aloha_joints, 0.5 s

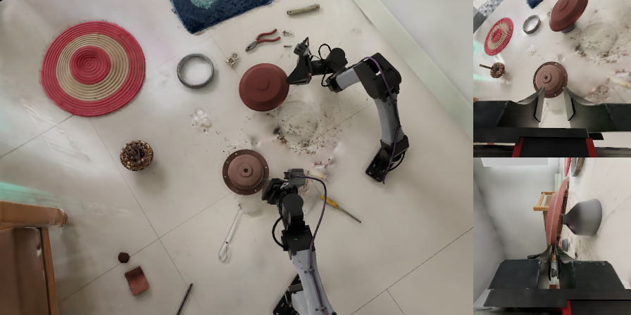R joints -22 136 61 79 -66 94, 472 -312 99, 71 70 3, 1 3 -100, 7. L joints -43 74 49 -2 -3 21, 304 55 198, 69 -57 -44, -72 -60 -34, 43. Camera 298 264 1391, 12 -17 -98, -81 -59 0
[-0.751, 1.284, 0.857, -0.035, -0.049, 0.365, 0.49, -0.376, 2.378, 1.060, 1.380, -1.154, 1.644, 0.08]

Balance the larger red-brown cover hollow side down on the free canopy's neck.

[-0.751, 1.284, 0.857, -0.035, -0.049, 0.365, 0.50, -0.388, 2.390, 1.066, 1.388, -1.153, 1.647, 0.00]
